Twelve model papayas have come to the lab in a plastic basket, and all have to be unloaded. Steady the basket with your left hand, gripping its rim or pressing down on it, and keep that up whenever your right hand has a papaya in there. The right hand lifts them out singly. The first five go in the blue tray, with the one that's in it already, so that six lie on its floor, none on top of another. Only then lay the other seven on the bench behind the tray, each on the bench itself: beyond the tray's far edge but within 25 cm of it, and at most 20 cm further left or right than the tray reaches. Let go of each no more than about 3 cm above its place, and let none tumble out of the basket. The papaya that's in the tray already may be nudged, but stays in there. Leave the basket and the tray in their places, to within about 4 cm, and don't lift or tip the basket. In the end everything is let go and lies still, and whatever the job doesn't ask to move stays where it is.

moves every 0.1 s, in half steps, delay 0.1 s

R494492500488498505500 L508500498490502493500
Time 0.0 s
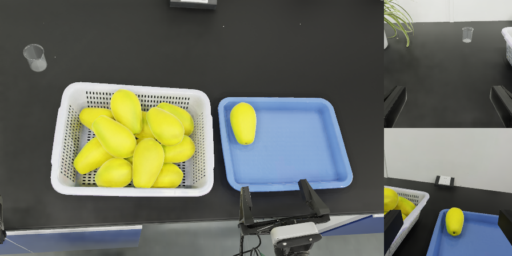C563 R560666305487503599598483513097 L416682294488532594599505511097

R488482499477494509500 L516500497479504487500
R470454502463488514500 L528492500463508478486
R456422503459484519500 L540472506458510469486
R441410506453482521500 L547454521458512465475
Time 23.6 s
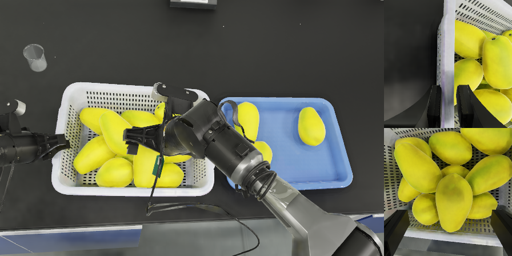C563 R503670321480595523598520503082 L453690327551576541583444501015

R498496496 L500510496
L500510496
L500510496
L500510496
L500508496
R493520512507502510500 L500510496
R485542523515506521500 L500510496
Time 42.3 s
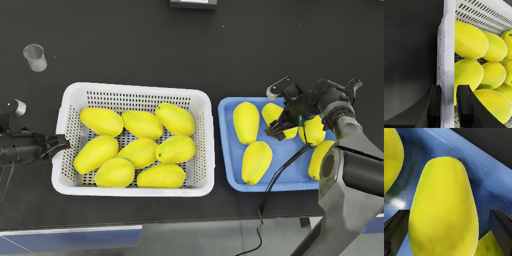C563 R588708359494597523578490562077 L453690327551575541582443501015

R491484487494500504500 L498508496
R491462483492500503500 L498508496
R481430477492514503500 L498508496
R471402476494528502500 L498508496
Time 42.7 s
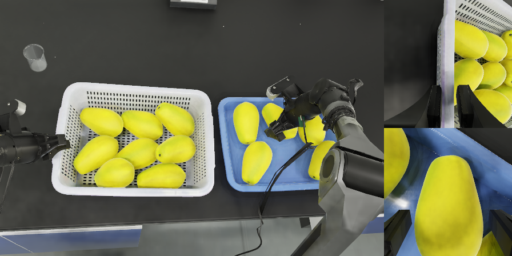C563 R587706358493598520578493562077 L453690327551575541582443501015

R459398477496548502500 L498508496
R449406479496558504500 L498508496
R443418476498566504500 L498508496
R441424476502568504500 L498508496
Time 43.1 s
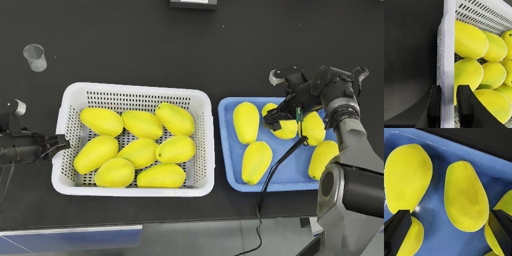C563 R580691354496598519592496540077 L453690327551575541582443501015

R441424476506568504500 L498508496
R441428474508568506500 L498508496
R436436468507568508500 L498508496
R432444466505566508500 L498508496
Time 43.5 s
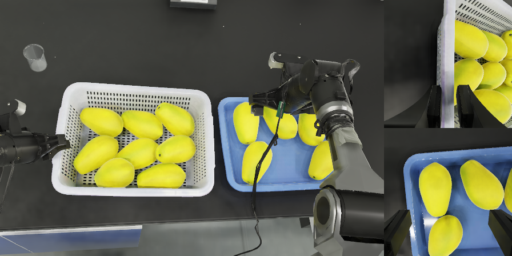C563 R568678352501597524600498502077 L453690327551575541582443501015

R426456465505564508500 L498508496
R422466467505562508500 L498508496
R420480467505560510500 L498508496
R418490469505558510500 L498508496
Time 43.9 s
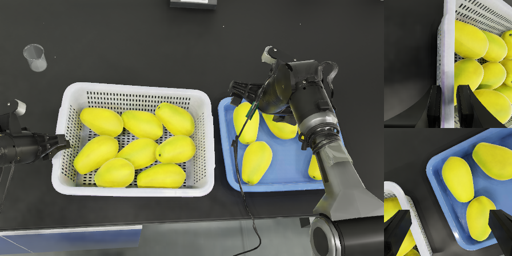C563 R552670346504596527593506463077 L453690327551575541582443501015

R418502469505556510495 L498508496
R420510469505556510495 L498508496
R424518469505556508500 L498508496
R426522471505556508500 L498508496
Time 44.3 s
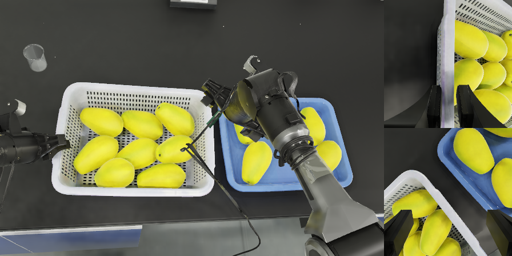C563 R536670339505596527576514437073 L453690327551575541582443501015

R417530475504550504500 L498508496
R409540476502544502500 L498508496
R421544481500524498500 L498508496
R437538484500506494500 L498508496
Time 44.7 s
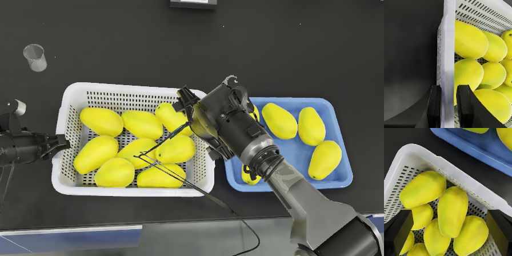C563 R520676333507597524558516420073 L453690327551575541582443501015

R466520498502498492500 L498508496
R487508509504498492500 L498508496
R501502516506498492500 L498508496
R505500516506498492500 L498508496
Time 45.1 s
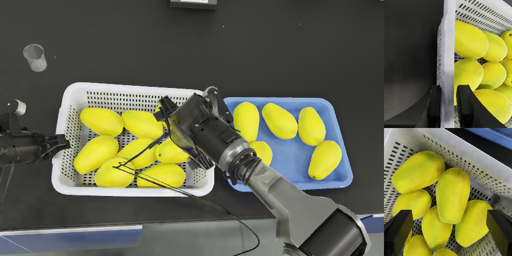C563 R516679330507597523558515420073 L453690327551575541582443501015

R505500516506498492500 L498508496
R505500514506498492500 L498508496
R505500512504500494500 L498508496
R503498508 L498508496
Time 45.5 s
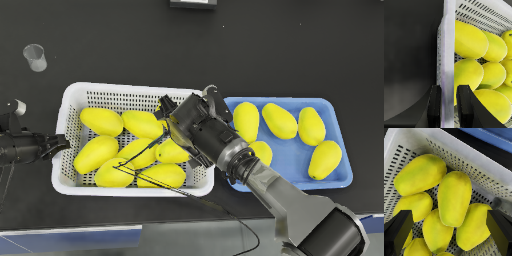C563 R516679332510596525559515421073 L453690327551575541582443501015

R502500504 L498508496
L498508496
L498508496
L498508496
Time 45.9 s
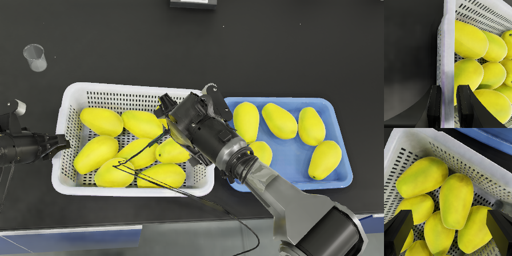C563 R516679332510596526559515421073 L453690327551575541582443501015

R496522498490496499500 L498508496
R490544495480494499500 L498508496
R492564498470492498500 L498508496
R494572500466490498500 L498508496
R500568502472492498500 L498508496
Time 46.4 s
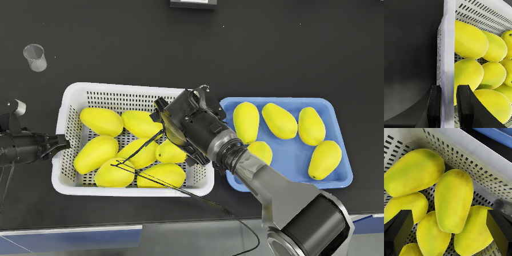C563 R515686333511598517562506422073 L453690327551575541582443501015

R502562504480496501500 L498508496
R502552502490498501500 L498508496
R500546500494500504500 L498508496
R502542492 L498508496
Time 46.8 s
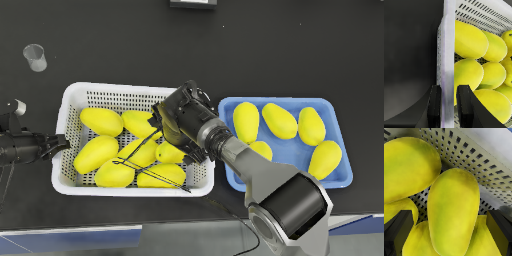C563 R514697335512599508564499424073 L453690327551575541582443501015

R507540488494502500500 L498508496
R509534489494502500500 L498508496
R509530489494504500500 L498508496
R507520490496504502476 L498508496
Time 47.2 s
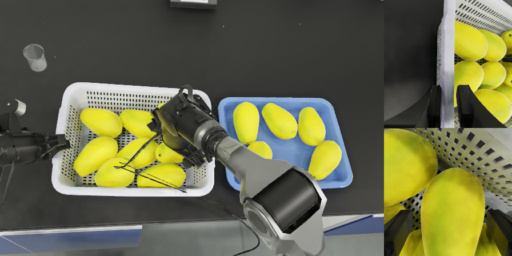C563 R515702334512599507565497424073 L453690327551575541582443501015

R504510492496504502476 L498508496
R502504494498502502483 L498508496
R502504494498502502484 L498508496
R502504494498502502484 L498508496
R505488490 L498508496
R505470488496502500490 L498508496
R505452490 L498508496
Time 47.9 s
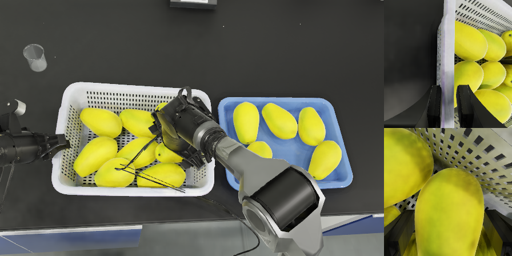C563 R515703334512599506564497423066 L453690327551575541582443501015

R500434492498498502490 L498508496
R502416494506486506490 L498508496
R504404496511474511490 L498508496
R520392499517466513490 L498508496
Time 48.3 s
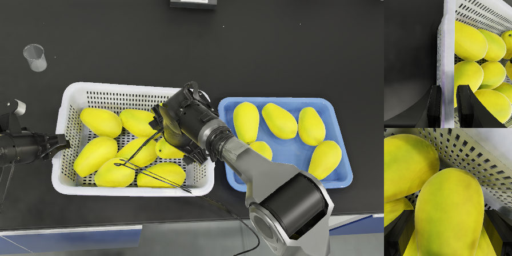C563 R515695334510599509567500426066 L453690327551575541582443501015

R534384500521464513490 L498508496
R546402499519476509490 L498508496
R550426497514488505490 L498508496
R534460496504496502490 L498508496
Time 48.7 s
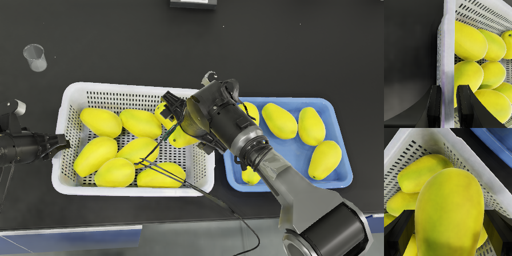C563 R521676335500597523578514439066 L453690327551575541582443501015

R516482495 L498508496
R504492494 L498508496
R500494494 L498508496
R500494494 L498508496
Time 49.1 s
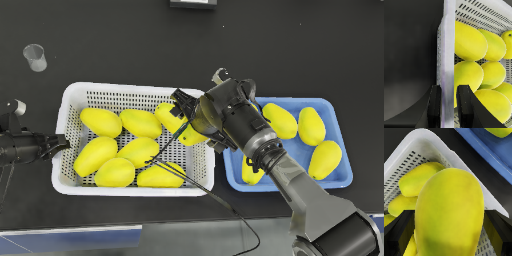C563 R523675335500597523578514439066 L453690327551575541582443501015

R500494494 L498508496
R500494496 L498508496
R500496498 L498508496
L498508496
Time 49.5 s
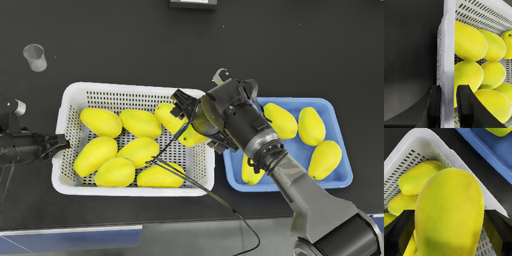C563 R524674335500597522578514440066 L453690327551575541582443501015

L498508496
L498508496
R522500497500498500490 L498508496
R545504493498494500490 L498508496
R569506492498478498490 L498508496
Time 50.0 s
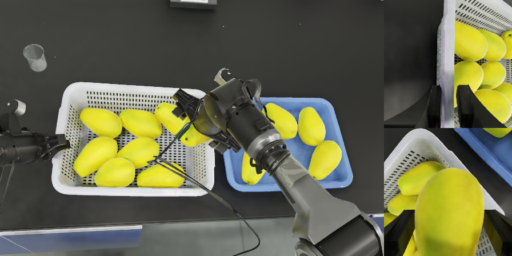C563 R525674335500597522579514440066 L453690327551575541582443501015

R578508495500464498490 L498508496
R578508499504452498490 L498508496
R576510501506446498490 L498508496
R572512502508444498490 L498508496
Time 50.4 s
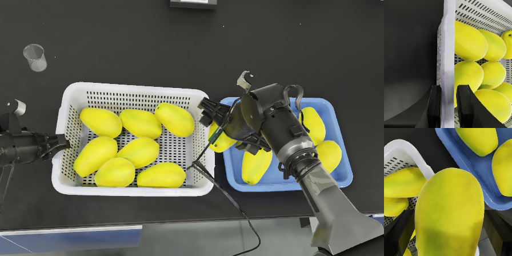C563 R539674333496598521589513456066 L453690327551575541582443501015

R570512502510446499490 L498508496
R568514502512448499490 L498508496
R566516504514448499490 L498508496
R566518506514450499490 L498508496
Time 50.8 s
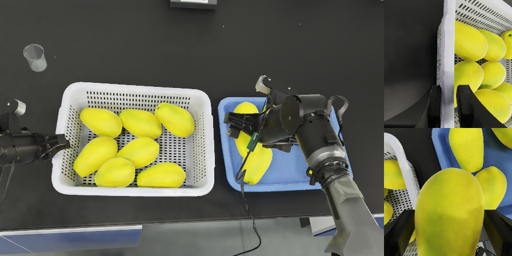C563 R553675332491597524598513485066 L453690327551575541582443501015

R564520506516450499490 L498508496
R564522506518452499490 L498508496
R562526506520454497490 L498508496
R560528508522456495490 L498508496
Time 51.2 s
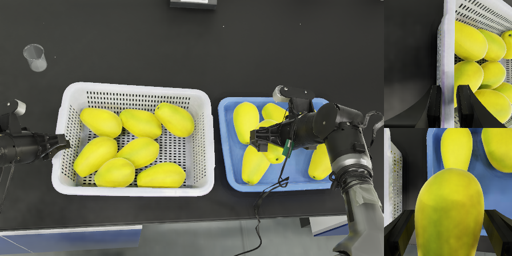C563 R568678331485595528598510518066 L453690327551575541582443501015

R560530508522456495490 L498508496
R558534510522458495490 L498508496
R553538511522458495490 L498508496
R549548511522460493490 L498508496
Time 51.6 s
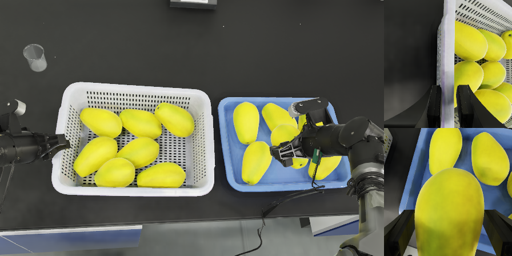C563 R580681331482592536590500544066 L453690327551575541582443501015

R545552511522460493490 L498508496
R541562513522464493490 L498508496
R539568514520466493490 L498508496
R525580514514478497490 L498508496
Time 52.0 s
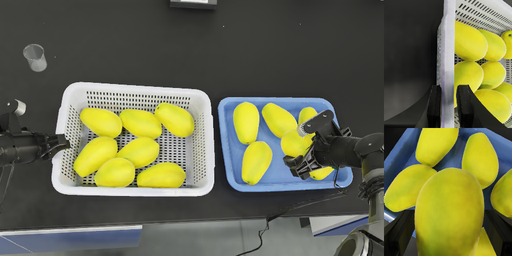C563 R588688331480589542578489561066 L453690327551575541582443501015

R515586513508488500490 L498508496
R499580510504496506490 L498508496
R490570507500500508490 L498508496
R484554505497502510490 L498508496
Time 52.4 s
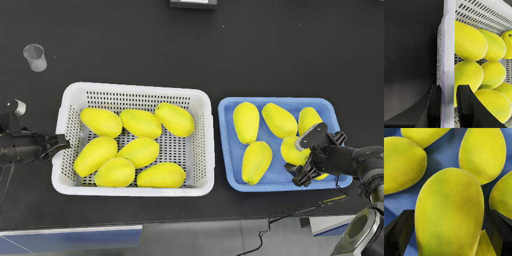C563 R593700333480587545570481569066 L453690327551575541582443501015

R480546501497504512490 L498508496
R480530499497504512514 L498508496
R480520499497504512513 L498508496
R482514499497504512508 L498508496
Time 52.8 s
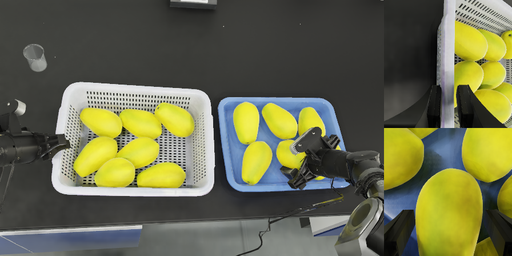C563 R593705333479587545570481569073 L453690327551575541582443501015

R482514499497504512500 L498508496
R482512499497504512500 L498508496
R482512497495506510500 L498508496
R485488489493506510500 L498508496
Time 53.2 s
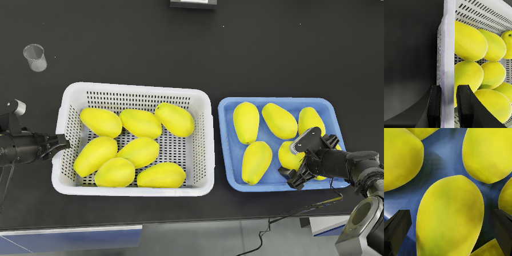C563 R592706333478587545570482569077 L453690327551575541582443501015

R489462483494506508500 L498508496
R491442485490516507500 L498508496
R491432489488528505500 L498508496
R488432495486540505500 L498508496
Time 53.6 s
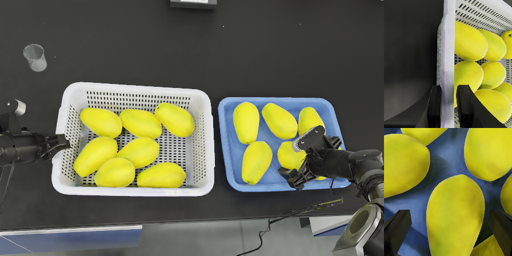C563 R591700331479588542577489562077 L453690327551575541582443501015

R480436497484544505500 L498508496
R478436501486546503500 L498508496
R478436501486548503500 L498508496
R478436503488550501506 L498508496
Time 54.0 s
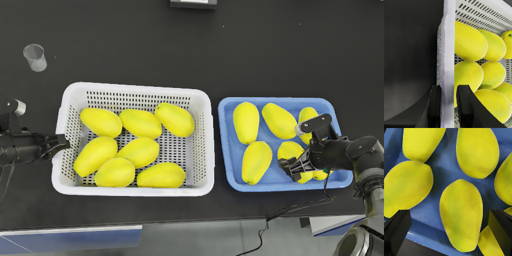C563 R587691330486591539589495545077 L453690327551575541582443501015

R478436505490552501506 L498508496
R478434505494554500511 L498508496
R478430507496556498509 L498508496
R475430508498554496509 L498508496
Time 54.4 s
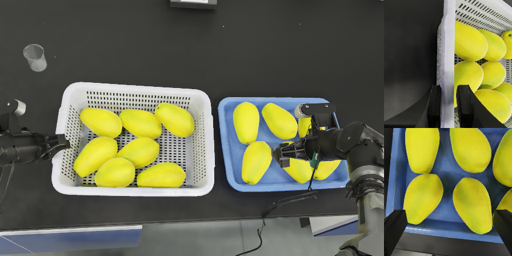C563 R582682329494594533598500518089 L453690327551575541582443501015

R475428510500554496505 L498508496
R473432514504538496500 L498508496
R473434518508522497500 L498508496
R487454519510508495500 L498508496
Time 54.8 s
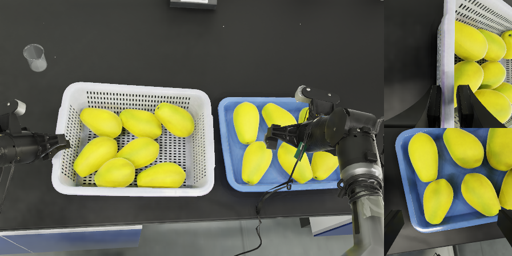C563 R574671330502595531600501491095 L453690327551575541582443501015

R499472516508502493500 L498508496
R509482515508500493500 L498508496
R511484515508500493500 L498508496
R511484515508500493500 L498508496
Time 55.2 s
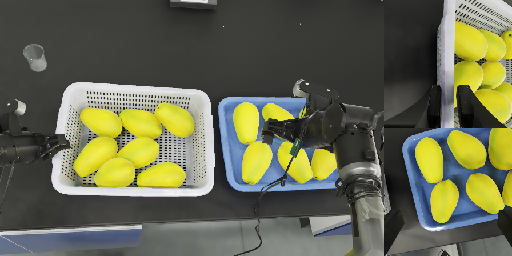C563 R573669330502595531599501489095 L453690327551575541582443501015

R511484515508500493500 L498508496
R509488515508500495500 L498508496
R505492512506500496500 L498508496
R503494510 L498508496
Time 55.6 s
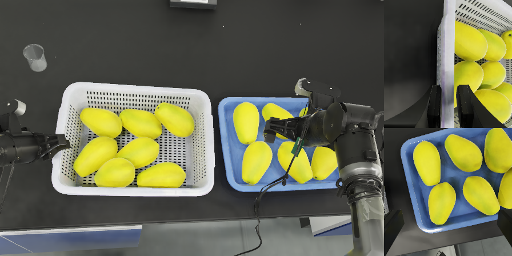C563 R574668331505594533599499489095 L453690327551575541582443501015

R502496506 L498508496
R502498504 L498508496
L498508496
L498508496
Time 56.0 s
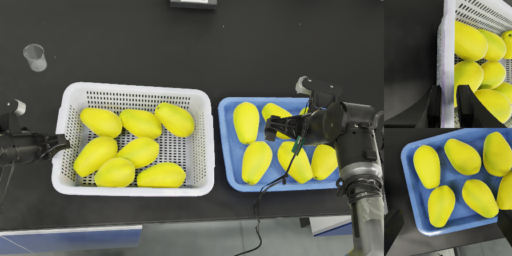C563 R574667332505594534599498489095 L453690327551575541582443501015

L498508496
L498508496
R476500505500492500500 L498508496
R453498509502482500500 L498508496
R411498517504468498500 L498508496
R380498525506456498500 L498508496
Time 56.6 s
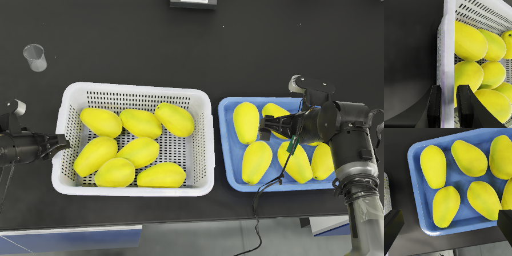C563 R569667333503593535600498496095 L453690327551575541582443501015

R356498527508450498500 L498508496
R348500527508448497500 L498508496
R344500526508450497500 L498508496
R346500527508454498500 L498508496
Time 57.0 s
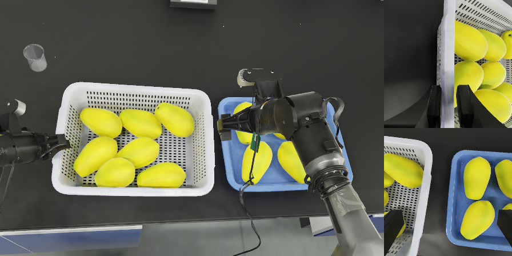C563 R545666337494592539597496525095 L453690327551575541582443501015

R346498527508458498491 L498508496
R346496525510462499491 L498508496
R346494525510466501487 L498508496
R346492523512468501491 L498508496
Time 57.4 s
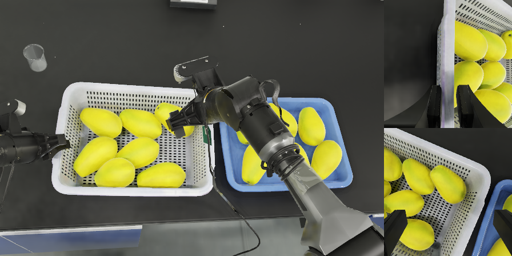C563 R519666341484590540587494549085 L453690327551575541582443501015

R348490523512470503493 L498508496
R348486523512472503500 L498508496
R354484521510476503500 L498508496
R363484516508478502500 L498508496
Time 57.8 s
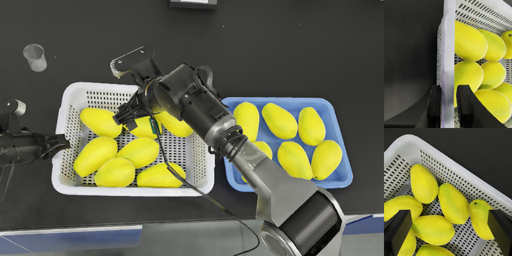C563 R492667345476588541577491564076 L453690327551575541582443501015

R397486508506484500500 L498508496
R428486504504488500500 L498508496
R468480502504496500500 L498508496
R492474502 L498508496
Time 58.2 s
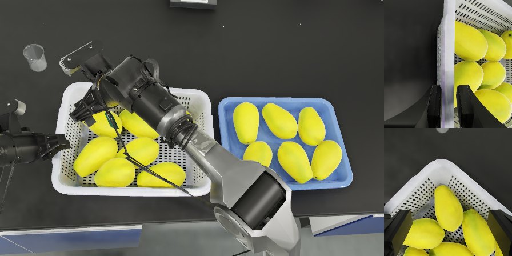C563 R472671347472588539570491571076 L453690327551575541582443501015

R506468498 L498508496
R508466498506500504500 L498508496
R508466498506500504500 L498508496
R508466498506500504500 L498508496
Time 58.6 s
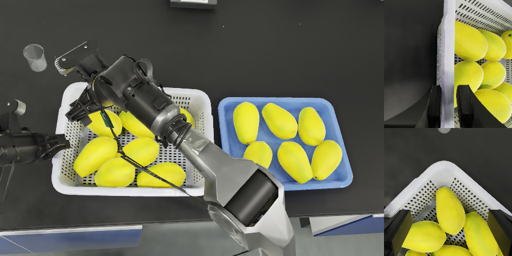C563 R472671347473588539570490571076 L453690327551575541582443501015

R508470498 L498508496
R508478498 L498508496
R506492500 L498508496
R504500502 L498508496
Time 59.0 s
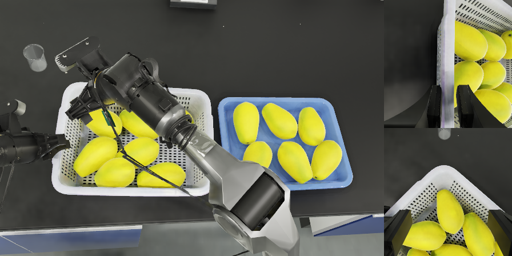C563 R472667347471587541570490571076 L453690327551575541582443501015

R502504502 L498508496
L498508496
L498508496
L498508496
L498508496
R498528502498498498500 L498508496
R496554502496496498500 L498508496
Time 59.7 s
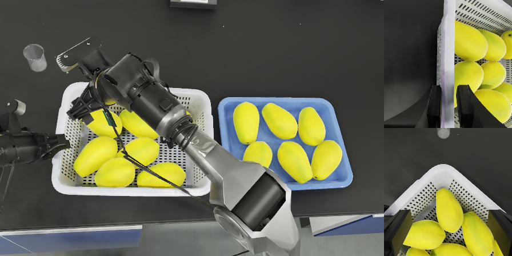C563 R473668347472587541570490571076 L453690327551575541582443501015

R498584502490492493495 L498508496
R498604502487490491495 L498508496
R496606500485488489500 L498508496
R496600500485490489500 L498508496
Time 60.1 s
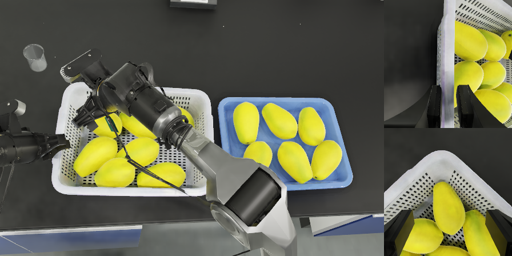C563 R474680347474590536567490573071 L453690327551575541582443501015

R494586500490492493500 L498508496
R494576502492494498500 L498508496
R494564504496496500500 L498508496
R492558503 L498508496
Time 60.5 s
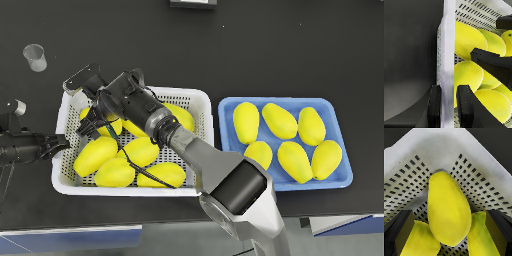C563 R474693348477592531564491576071 L453690327551575541582443501015

R492550502 L498508496
R494546500496498500500 L498508496
R496538498 L498508496
R496534496 L498508496
